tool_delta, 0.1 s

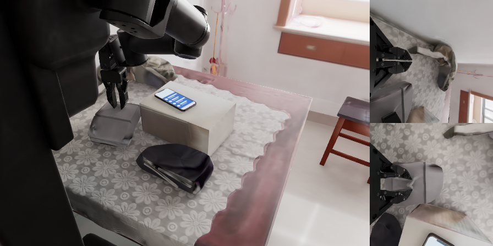R -254 625 975, 1 100 -1, 96 -1 -28, 27. L -411 594 1063, 26 62 74, 94 0 -33, 3. Camera 749, 1 59 81, 100 -1 0

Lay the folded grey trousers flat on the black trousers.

R481491443501501492473 L500500500500500500501
